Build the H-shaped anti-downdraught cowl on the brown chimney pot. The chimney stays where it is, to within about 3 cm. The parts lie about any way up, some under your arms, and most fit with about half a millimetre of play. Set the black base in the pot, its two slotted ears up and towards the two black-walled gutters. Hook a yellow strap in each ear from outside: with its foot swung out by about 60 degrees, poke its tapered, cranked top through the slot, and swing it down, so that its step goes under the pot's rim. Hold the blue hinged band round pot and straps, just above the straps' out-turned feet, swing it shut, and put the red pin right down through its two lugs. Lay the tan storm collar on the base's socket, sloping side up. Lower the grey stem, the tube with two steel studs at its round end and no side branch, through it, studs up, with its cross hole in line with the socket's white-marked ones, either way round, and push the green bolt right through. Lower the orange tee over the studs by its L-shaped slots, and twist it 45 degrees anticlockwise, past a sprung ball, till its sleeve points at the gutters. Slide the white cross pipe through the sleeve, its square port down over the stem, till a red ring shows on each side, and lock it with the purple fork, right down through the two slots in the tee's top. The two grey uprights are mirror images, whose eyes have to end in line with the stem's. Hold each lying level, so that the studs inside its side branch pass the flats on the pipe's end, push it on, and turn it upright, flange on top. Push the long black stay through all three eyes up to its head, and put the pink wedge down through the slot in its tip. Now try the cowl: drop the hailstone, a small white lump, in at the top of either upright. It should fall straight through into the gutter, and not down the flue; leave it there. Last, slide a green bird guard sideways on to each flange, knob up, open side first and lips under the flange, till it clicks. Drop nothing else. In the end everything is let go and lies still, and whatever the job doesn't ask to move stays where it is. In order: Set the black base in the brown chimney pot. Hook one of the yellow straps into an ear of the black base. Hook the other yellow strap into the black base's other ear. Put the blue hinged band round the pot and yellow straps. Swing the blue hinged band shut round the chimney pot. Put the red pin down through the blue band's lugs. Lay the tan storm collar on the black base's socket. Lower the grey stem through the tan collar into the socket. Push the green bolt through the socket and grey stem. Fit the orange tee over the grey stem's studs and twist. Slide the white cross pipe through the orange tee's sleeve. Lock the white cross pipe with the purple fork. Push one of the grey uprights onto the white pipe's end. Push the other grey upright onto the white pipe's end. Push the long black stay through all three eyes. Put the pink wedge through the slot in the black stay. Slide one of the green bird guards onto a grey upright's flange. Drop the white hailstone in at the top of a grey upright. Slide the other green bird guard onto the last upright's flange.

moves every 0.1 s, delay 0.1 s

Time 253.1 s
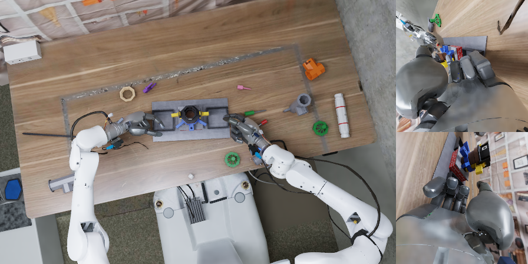C581 R528821316404500528489408463030e632761217 L466814302580536452510570570036e418765207

R511489509518496494500 L502501498e496496499
R511490508517496493500 L500502498
R511492507516496493500 L501501499
R509491506517495493500 L501500499
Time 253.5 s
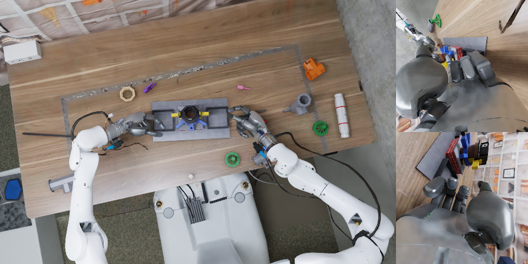C581 R532817320403503523484421441032e632761216 L467814302580536452510571570036e417764207

R509491505517494492500
R508492503516493491500
R508491504515493491500
R507491504515493491500
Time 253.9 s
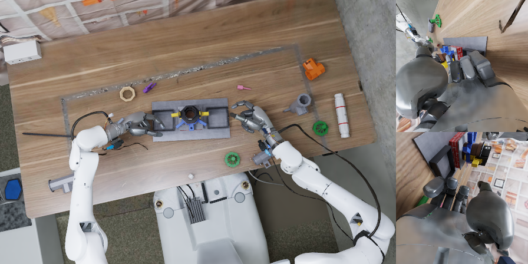C581 R535813321402510515482439423032e633760216 L467814302580536452510570570036e417764207

R507492503515493491500
R507493501515492491500
R507494501515492490500
R506495501514492489500
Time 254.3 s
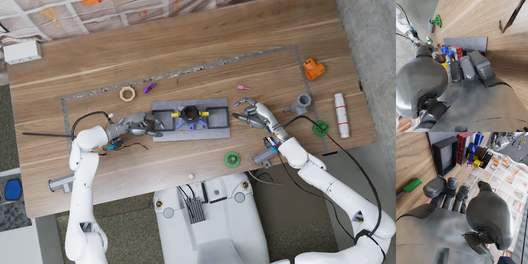C581 R537811321403521507485460410032e633759217 L467814302580536452511571570036e417764207

R506495500514492489500e500499501
R506496499513491489500e500499500
R507497499512492489500
R506499499512491488500 Le496496499
